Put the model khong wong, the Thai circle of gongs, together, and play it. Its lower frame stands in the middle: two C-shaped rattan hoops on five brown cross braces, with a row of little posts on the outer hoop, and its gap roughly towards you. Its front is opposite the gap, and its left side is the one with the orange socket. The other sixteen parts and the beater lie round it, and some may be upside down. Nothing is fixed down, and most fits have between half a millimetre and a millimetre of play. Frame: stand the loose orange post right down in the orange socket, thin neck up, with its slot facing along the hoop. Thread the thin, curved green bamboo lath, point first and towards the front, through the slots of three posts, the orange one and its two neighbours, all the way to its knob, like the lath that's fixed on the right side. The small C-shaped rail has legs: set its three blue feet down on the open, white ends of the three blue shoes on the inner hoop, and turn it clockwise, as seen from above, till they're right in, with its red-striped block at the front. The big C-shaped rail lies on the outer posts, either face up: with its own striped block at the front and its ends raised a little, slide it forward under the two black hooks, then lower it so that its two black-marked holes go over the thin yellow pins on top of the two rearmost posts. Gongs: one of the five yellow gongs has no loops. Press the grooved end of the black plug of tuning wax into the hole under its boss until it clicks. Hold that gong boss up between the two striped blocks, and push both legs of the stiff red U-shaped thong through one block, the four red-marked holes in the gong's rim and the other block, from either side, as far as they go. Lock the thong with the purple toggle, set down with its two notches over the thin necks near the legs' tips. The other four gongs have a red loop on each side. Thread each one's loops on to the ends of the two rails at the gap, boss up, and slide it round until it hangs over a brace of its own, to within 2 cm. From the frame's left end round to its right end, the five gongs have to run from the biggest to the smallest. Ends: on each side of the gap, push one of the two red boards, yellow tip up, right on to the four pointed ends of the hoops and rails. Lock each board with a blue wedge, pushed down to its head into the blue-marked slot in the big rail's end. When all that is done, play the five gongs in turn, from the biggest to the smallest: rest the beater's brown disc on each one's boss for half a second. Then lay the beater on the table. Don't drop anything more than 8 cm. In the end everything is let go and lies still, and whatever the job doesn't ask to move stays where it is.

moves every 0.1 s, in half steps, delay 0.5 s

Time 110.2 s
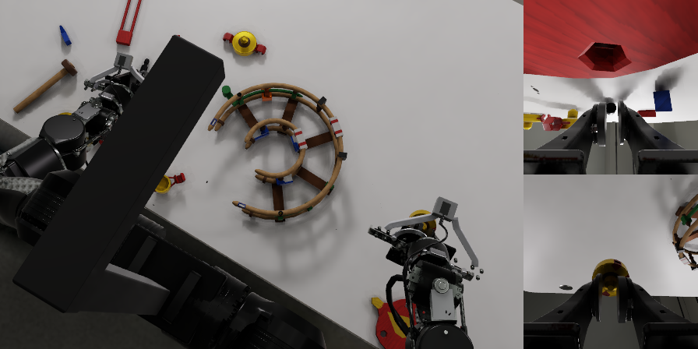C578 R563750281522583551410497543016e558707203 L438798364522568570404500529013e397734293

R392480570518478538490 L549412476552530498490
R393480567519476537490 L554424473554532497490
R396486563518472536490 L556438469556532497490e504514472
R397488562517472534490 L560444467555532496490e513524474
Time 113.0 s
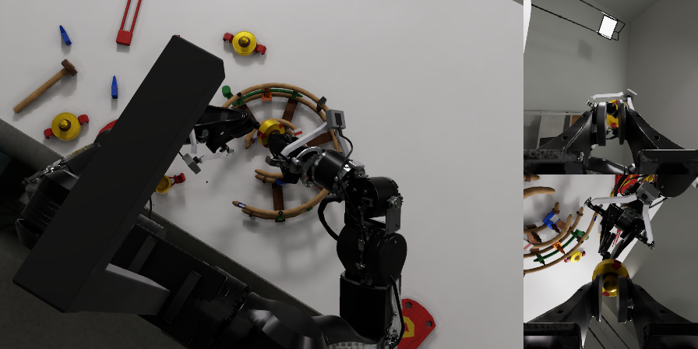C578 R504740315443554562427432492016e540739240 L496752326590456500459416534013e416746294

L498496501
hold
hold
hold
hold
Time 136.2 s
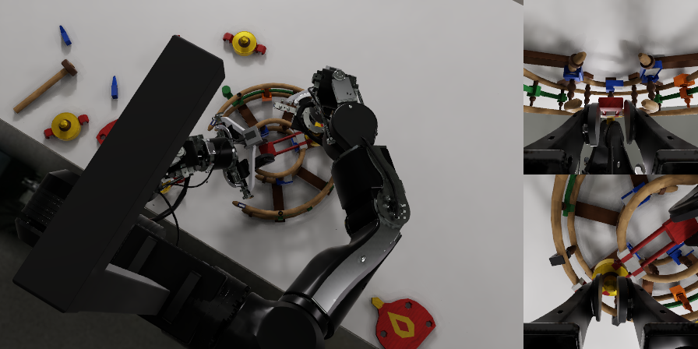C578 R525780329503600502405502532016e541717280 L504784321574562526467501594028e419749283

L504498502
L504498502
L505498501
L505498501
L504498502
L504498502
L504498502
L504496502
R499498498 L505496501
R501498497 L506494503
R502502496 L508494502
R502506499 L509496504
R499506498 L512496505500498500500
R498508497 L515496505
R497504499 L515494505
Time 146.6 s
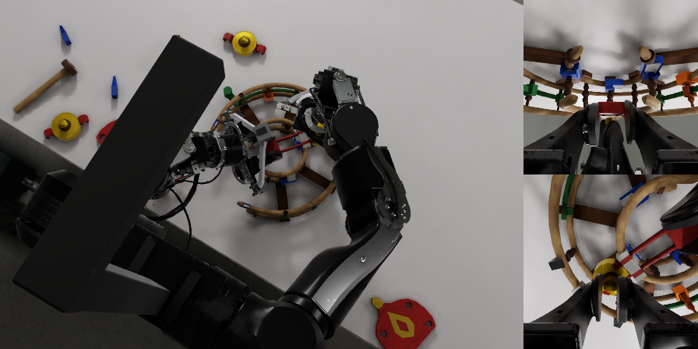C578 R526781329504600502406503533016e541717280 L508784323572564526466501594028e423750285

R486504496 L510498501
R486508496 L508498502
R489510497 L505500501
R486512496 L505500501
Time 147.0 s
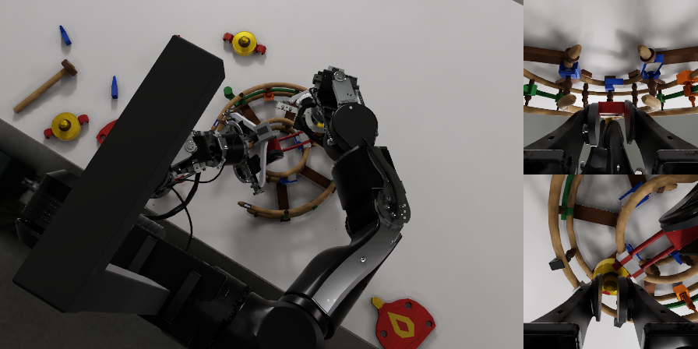C578 R527780329505600502406504533016e541717280 L508784323572564526466500594028e424751285

R486508496 L505500501
R486506496 L507500500
R486506496 L506498499
R486506496 L503498498
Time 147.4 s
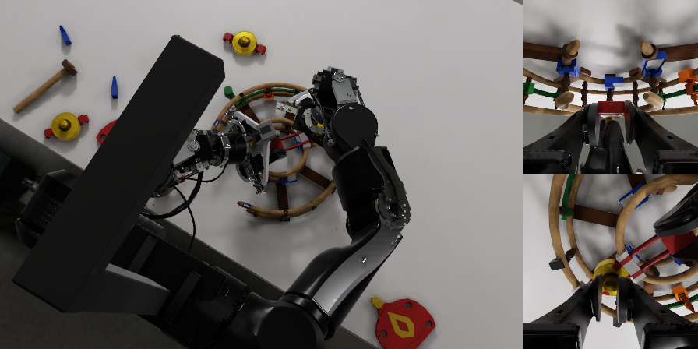C578 R526780329504600502406503533016e541717280 L509783323572564526466500594028e425751286

R486506496
R486506496
R486506496
R486506496
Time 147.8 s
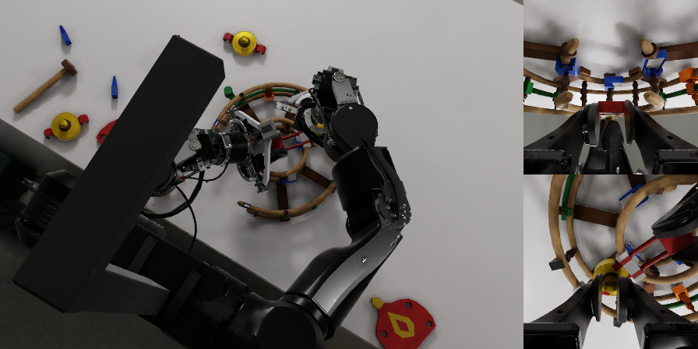C578 R526780329504600502406503533016e541717280 L510783324572564526466500594028e426751286

R486506496
R486506496
R486506496
R486506496
R486506496
R486506496
R486506496
R485506497 L504500500
R480506498499498505500 L507500500
R480506498499498505500 L513500502
R480504498499498505500 L515502503
R479504496500498507500 L516500504
R475506494498498508500 L514502504
R473508493496496509500 L513498502
R472508491496496509500 L513496502
R469506490496498509500 L513498502
R469506490496498509500 L513498502
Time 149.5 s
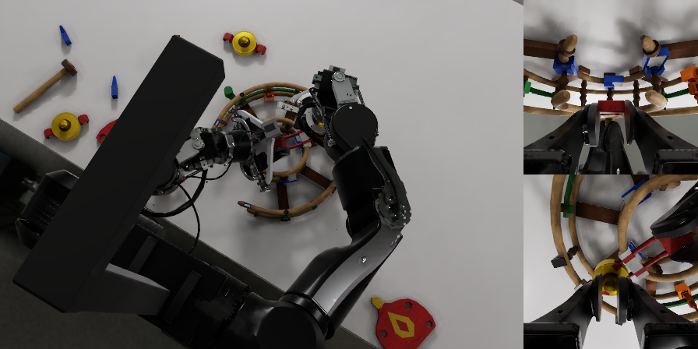C578 R528780330506600503406505534016e541717280 L512784324572564526466500594028e427751286

R469506490496496509500 L515496503
R469506490496496509500 L515496503
R470506492494496510500 L518496503
R470506492494496510500 L519494505
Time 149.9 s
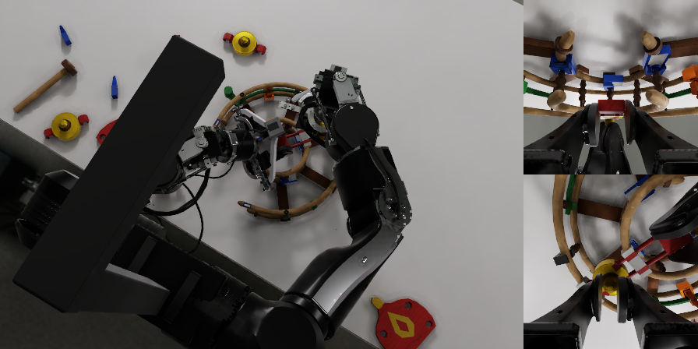C578 R528780330507600504406505534016e541717280 L513784325572565526466500594028e428751287

R472506491494498510500 L521494504
R469506490495498512500 L521494504
R467506491497496511500 L516494504
R469506490496496509500 L513496502
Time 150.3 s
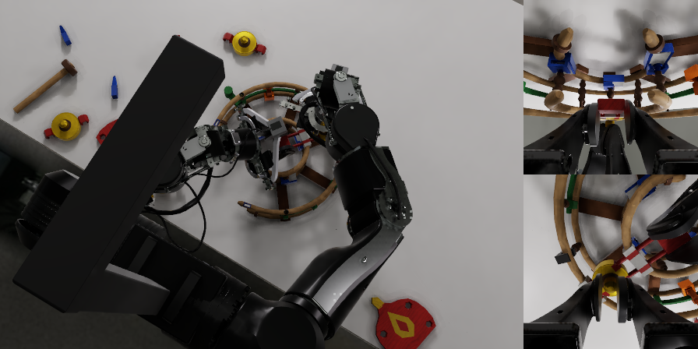C578 R529780330508600504406506534016e542717280 L514784325572565526466500594028e430751288

R469506490496496509500 L507498500
R467506491496496509500 L506498499
R467506491496496509500 L506498499
R468506493496496509500 L503498498
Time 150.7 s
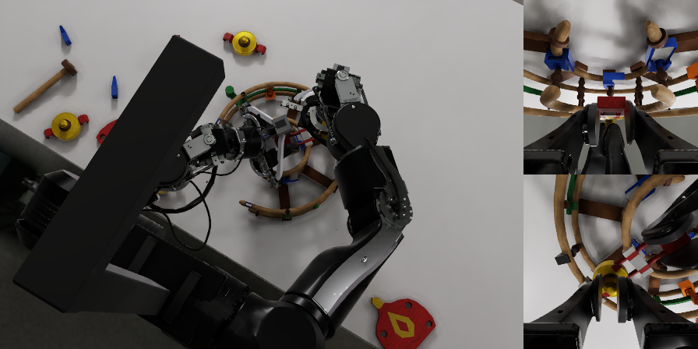C578 R529780330507600504406506535016e542717280 L516784326572565526466500594028e431751288

R468506493496496509500 L503500498
R468506493496496509500 L503500498
R468506493497496511500 L503500498
R468506493497496511500 L503500498
R468506493496496509500 L503500498
R470508492496496509500 L503500498
R470506492496496509500 L503500498
R470506492496496509500 L503500498
R470508492496496509500 L503500498
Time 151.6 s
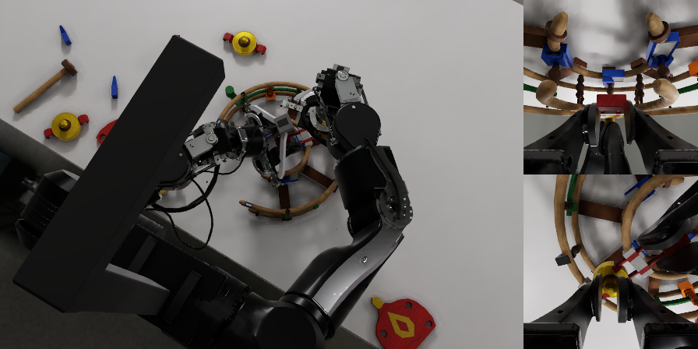C578 R529780330507600503406505534016e541717280 L517784326572564526466500594028e432752289

R470508492495496512500 L503500498
R474508495495496512500 L503500498
R479506496496498509500 L502500496
R506504506 L500502496
R511504507 L500502496
R513504506 L500502496
R516504507 L500502496
R516504507 L498502497
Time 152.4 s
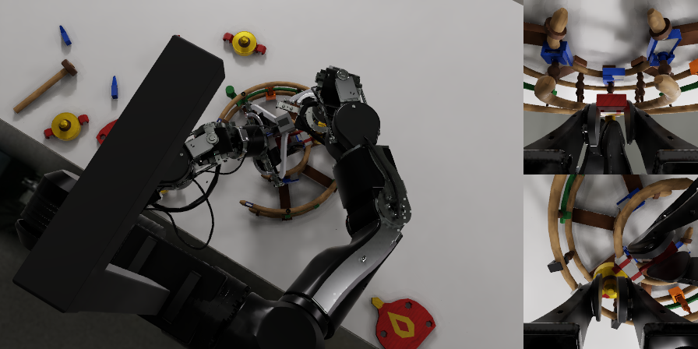C578 R526780329502600501405502532016e541717280 L517783327573564526466500594028e432752289

R514504508504502495500
R512504509504502495500
R514504508504502495500
R513504506504502495500
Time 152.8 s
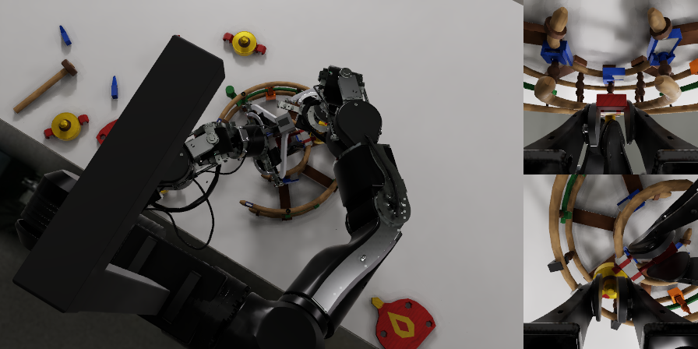C578 R526780329500600500405500531016e541717281 L517783327573564526466500594028e432752289

R514504508504502495500
R513504506504502495500
R510504506
R510502506
R507502505
R507502505
R507502505
R507502505
R506502503
R506502503
R506502503
R506502503
R506502503
R506502503
R506502503
R506502503 L500502500499500503514
R506502503 L500502500499500503509
R506502503 L496512500
R504502502 L491518501500498507500
R505502501 L493514500
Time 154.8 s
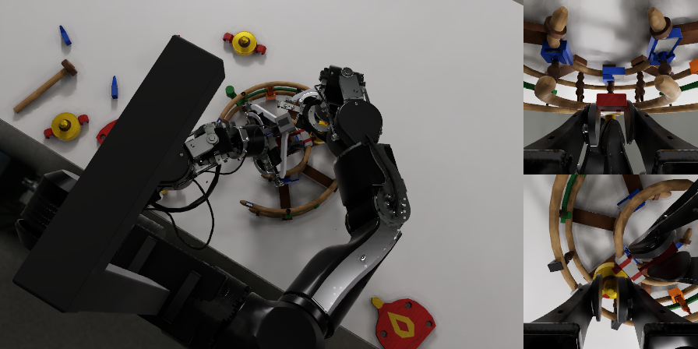C578 R527780329500600499405500531016e541716281 L517783327573563527465500594028e432752289

R506500503 L495510499
R504502502 L496508498
R504502502 L489504497
R505502501 L481504495
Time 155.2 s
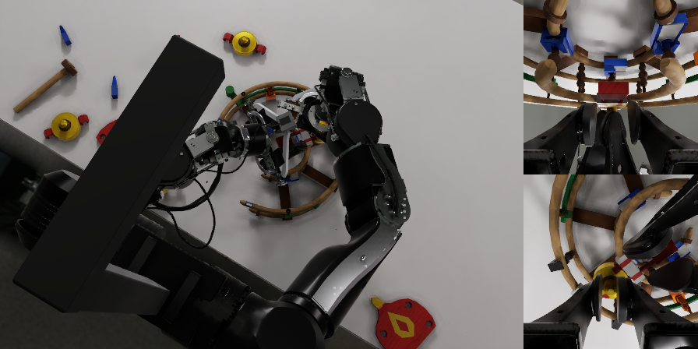C578 R527780329500600500405500532016e541717281 L519781327574561527466500594037e433752289

R505502501 L474504492
R504500502 L469504495
R504500502 L473504497
R504502502 L477504497
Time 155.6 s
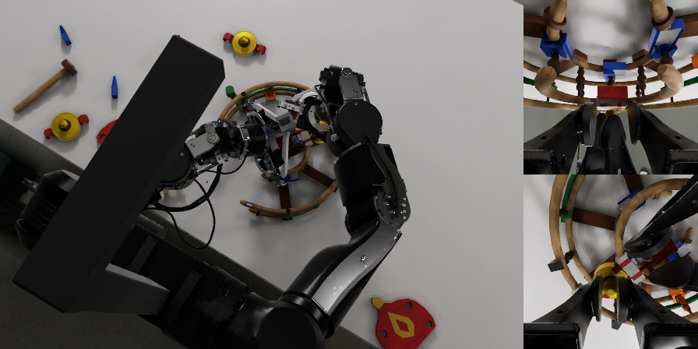C578 R527780329500600500405500532016e541717281 L518782326573563526466500594037e432752288

R504502502 L487500498
R505500501 L494500501
R505502501 L496498505499498498463
R504502502 L496498505499498498463
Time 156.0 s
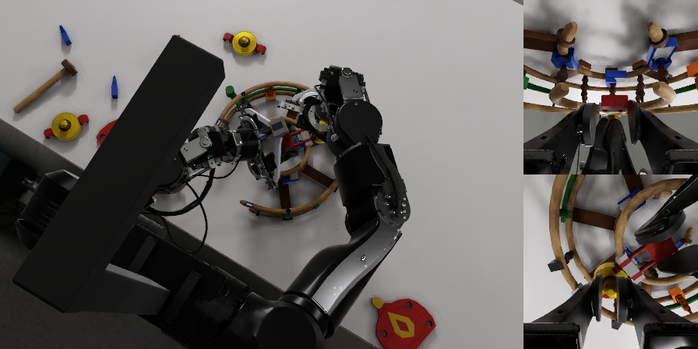C578 R527780329500600500405500532016e541717281 L513783325573564526466500594037e429751287

R502500503 L498498501500500500473
R504500502 L498498501502500499474
R504502502 L498498501502500499474
R504500502
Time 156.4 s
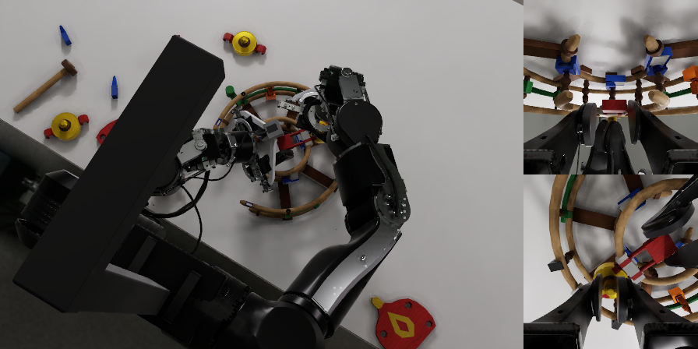C578 R527780329500600500405501532016e541717281 L512783325572564527465501594028e427751286

R504500502
R504502502
R505502501
R506500503
R506500503
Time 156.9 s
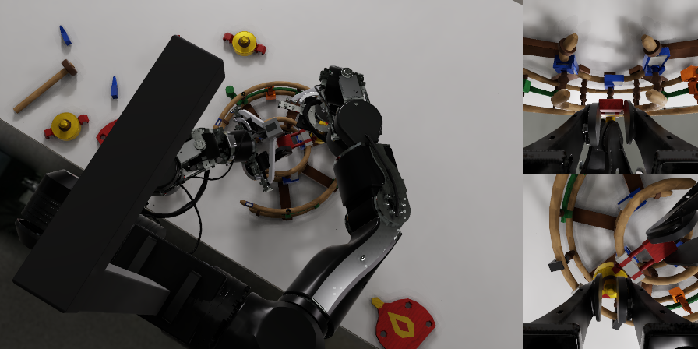C578 R527780329500600500405500532016e541717281 L512783325573563527465501594028e427751286

R506502503
R506502503
R506502503
R506502503
R506500503
R506500503
R506502503
R505502501 L504500500
R503504498 L510500501497502499490
R502504499 L513498502
R499504498 L515498503
R498504497 L516498504
R497504495 L518498503
R496504493 L518498503
R494504494 L518496503
R492504493 L515496503
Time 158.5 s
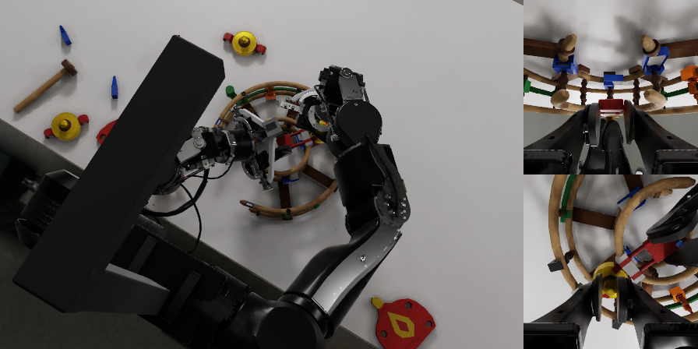C578 R527780329501600500405501532016e541717280 L512783325573564526466501594028e427751287

R490504492 L513496502
R489502493 L513496502
R490504492 L513496502
R490504492 L510496501
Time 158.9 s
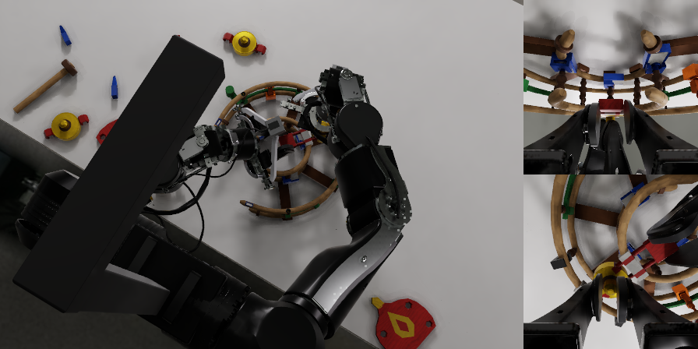C578 R528780330503600502405502533016e541717280 L513783325573564526466501594028e428751287

R490502492 L510496501
R492502493 L510496501
R493502495 L510496501
R493502495 L510496501
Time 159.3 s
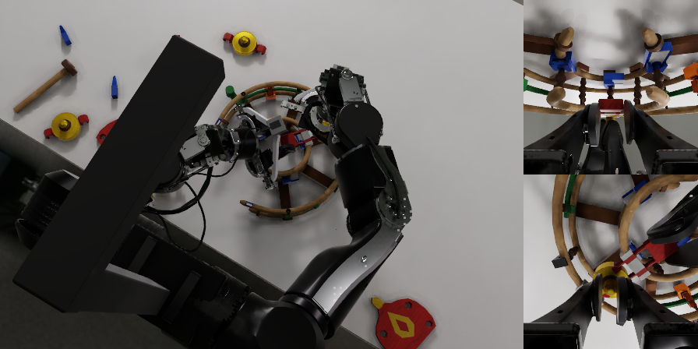C578 R528780330503600503406502533016e541717280 L514783325573564526466501594028e429751287

R493502495 L510496501
R494502497 L510496501
R494502497 L510496501
R493502495 L510496501
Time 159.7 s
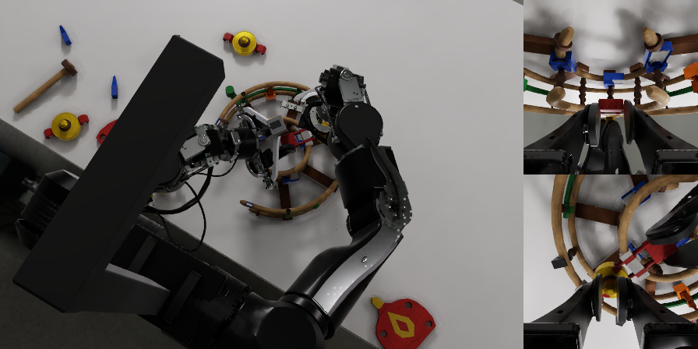C578 R528780330503600503406502533016e541717280 L514783325573564526466501594028e429751287

R493502495 L510496501
R494502497 L510496501
R494502497 L510496501
R495502496 L510496501
R496500498498500501490 L510496501
R500500500500500500490 L510496501
R500500500500500500515 L510496501
R500500500500500500515 L510496501
R503500501499500498511 L510496501
R510494506 L507496500
R508494507 L504496500
R513494506 L504496500
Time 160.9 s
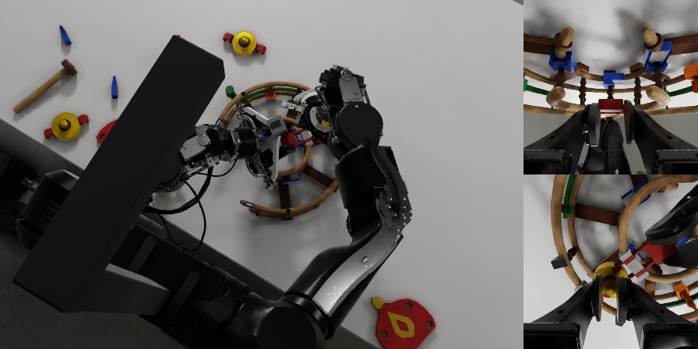C578 R528781330502600502406501533018e541717280 L514783325573564526466501594028e429751288

R510494506 L504498500
R508482507
R507472505
R506452506503500501500
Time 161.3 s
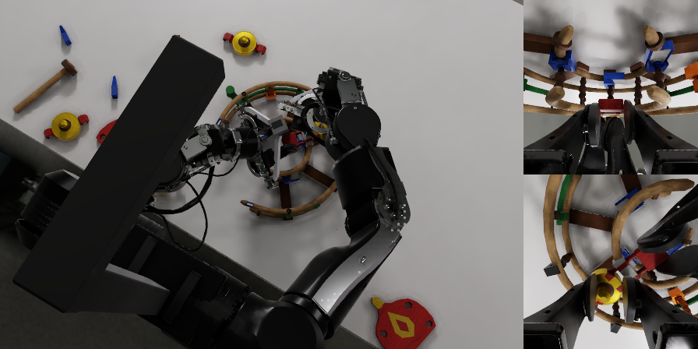C578 R526781329501600501405500533029e541717280 L514783326573564526466501594028e430751288

R506438503
R515444498506502503500
R516454495508500507500
R521470485510502513500
R523478480514502515500
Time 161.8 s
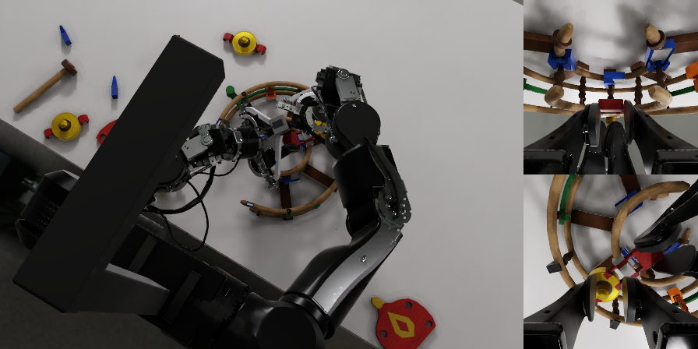C578 R526778329501600501405501531029e542716280 L515783326573564526466501594027e430751288

R532488467521504520500
R534498455526504524500
R548518440533510520500
R553534432538514517500 L497502502
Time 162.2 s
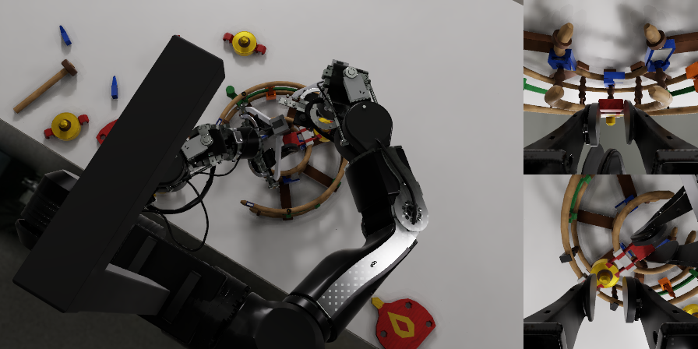C578 R527769328497600505405495530029e548714275 L515783326573564526466501594027e430751288

R545562434527514510500 L497500502
R536582442517512502500e479554404 L497500502
R511580468507506500500e466554453
R494572485500504504500
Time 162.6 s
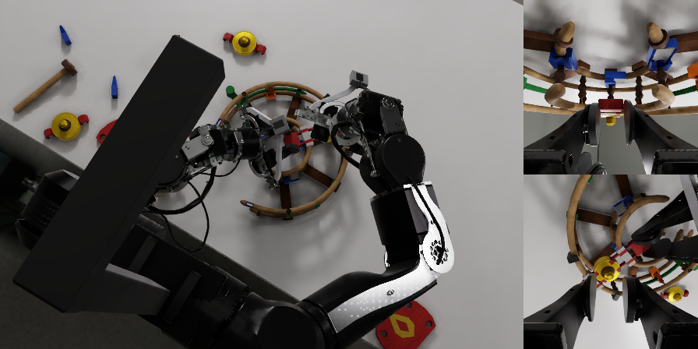C578 R532766323483595526407475528029e555717260 L515783325573563526466501594027e430751288

R487548501
R493528504
R499514503498500501471
R500506500498500501471
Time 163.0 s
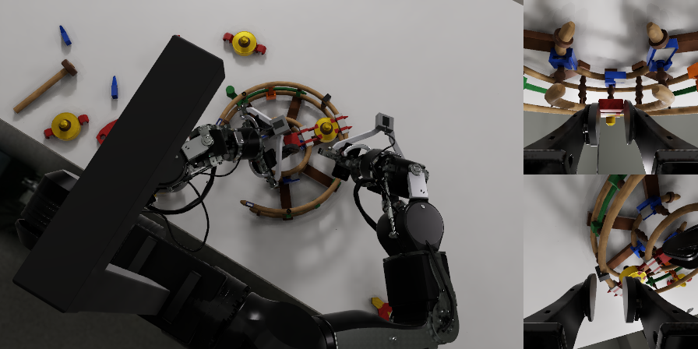C578 R539779314482589543410468528029e556725243 L515783325573563526466502594027e430751288

R501500502500502500485
R501500502500500500492
R501500502500500500492
R499498503500500500492
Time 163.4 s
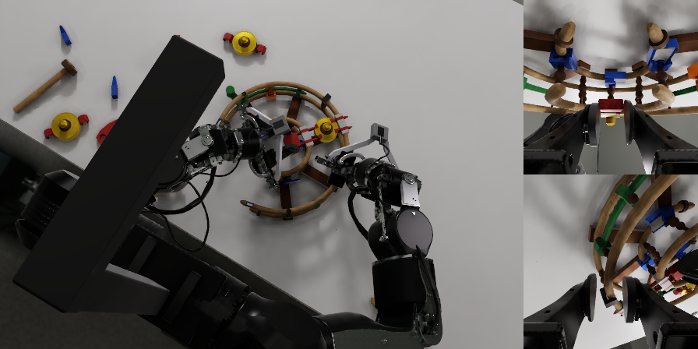C578 R537785315480588543410466528016e553729242 L515783325573563526466502594027e430751288

R498502501
R498504501
R498504501
Re492510498
Re492510498
R497504499
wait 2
R496504498 L503500501503500501490
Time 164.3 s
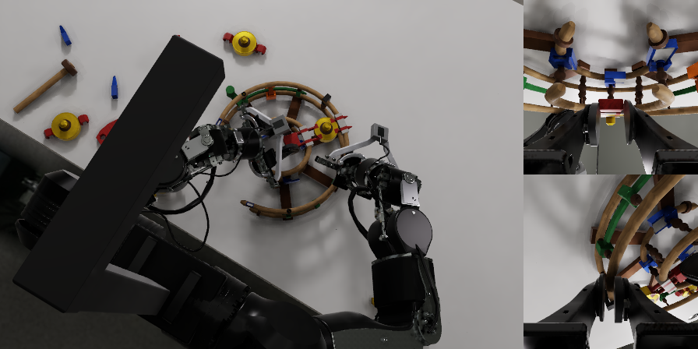C578 R538785315481589542410467529010e552729242 L515783325573563526465502594028e430751288

R494504497502502499492 L504500502
R490502494 L505500504
R489504493 L505500504
R486504492 L506502503
R482504489499500503492 L506502503
R482506489 L504500502
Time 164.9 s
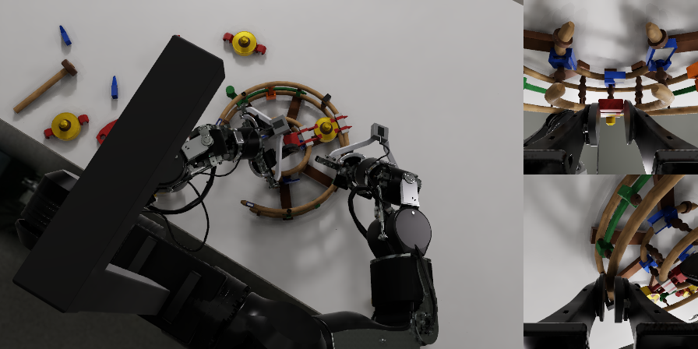C578 R538785315481589542410467529010e552730242 L515783326573563526466501594028e430751288

R480506489
R480504489
R481504491496498505492
R481506491496496505492
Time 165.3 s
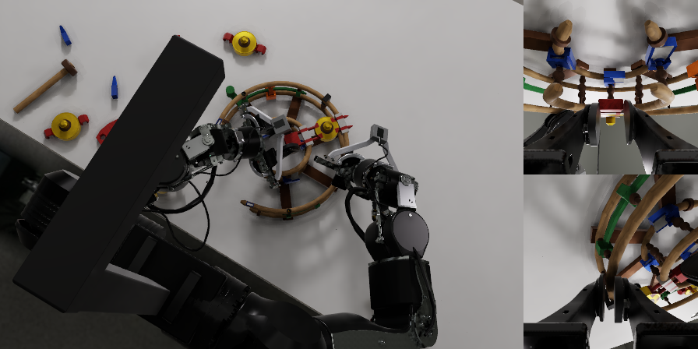C578 R538785315484588544410468531009e551730241 L516783326573563526466501594028e431751288

R481504491496496505492
R481504491496496505492
R481506491496496505492
R482504492496496505492
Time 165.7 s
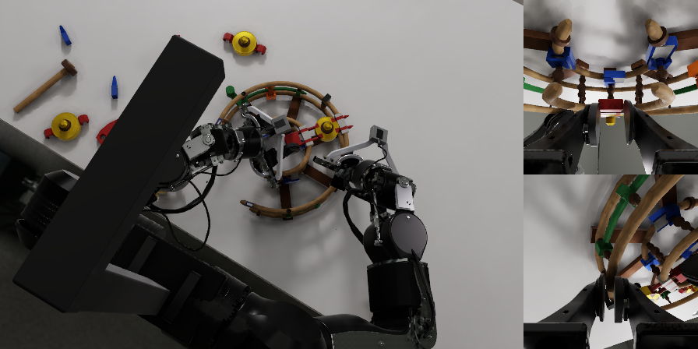C578 R538785315485588545410469532010e551730241 L516783326573563526466501594028e431751288

R482504492498496504492
R484504493
R484504493
R486504492
R487504494
R487504494
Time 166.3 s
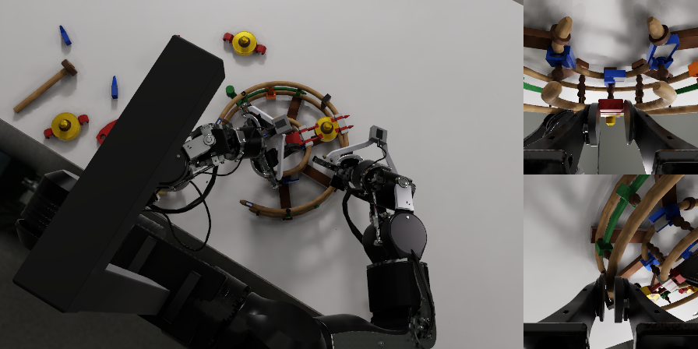C578 R537785315485588545411469532009e551731240 L516783326573563526466501594028e431752288

R487504494
R487504494
R487504494
R487504494
R487504494
R487504494
R481506491498496504492 L503502501
R475506489496496505492 L504502502
R475506489496496505492 L505500501
R472506488498494504492 L505498501
R472506488498494504492 L505498501
R471506489497494506492 L505496501
R471506489497494506492 L507498500
R472506488497494506492 L505498501
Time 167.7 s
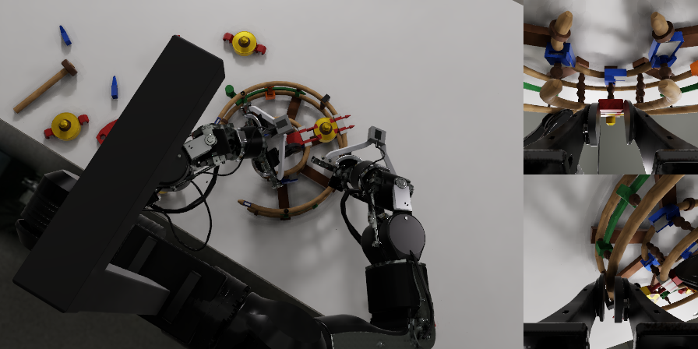C578 R537785314485588545411469532009e551731240 L517783326573563526466500594028e431752288

R472506488497494506492 L505496501
R471506489497494506492 L505496501
R471506489495494507492 L505496501
R472506488496492509492 L505498501
